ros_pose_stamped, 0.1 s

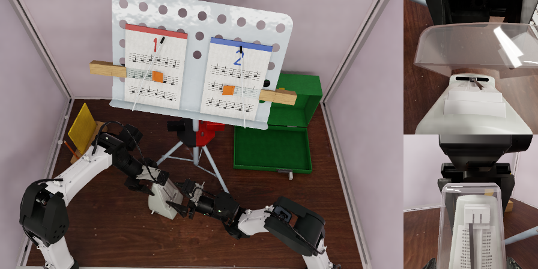R 249 76 149, 34 94 2, 94 -34 2, 64. L 278 137 146, -22 -61 -76, -94 35 0, 60. Camera -123 -12 1113, 53 0 -85, 1 -100 1
right_pose: {position: {x: 0.2493, y: 0.0755, z: 0.1487}, orientation: {x: -0.569, y: -0.407, z: -0.587, w: 0.407}}
right_gripper: {position: 0.0638}
left_pose: {position: {x: 0.2785, y: 0.1373, z: 0.1461}, orientation: {x: 0.536, y: -0.771, z: 0.197, w: 0.282}}
left_gripper: {position: 0.0596}

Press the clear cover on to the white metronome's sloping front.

right_pose: {position: {x: 0.2528, y: 0.0746, z: 0.1380}, orientation: {x: -0.585, y: -0.408, z: -0.579, w: 0.396}}
right_gripper: {position: 0.0225}
left_gripper: {position: 0.0193}
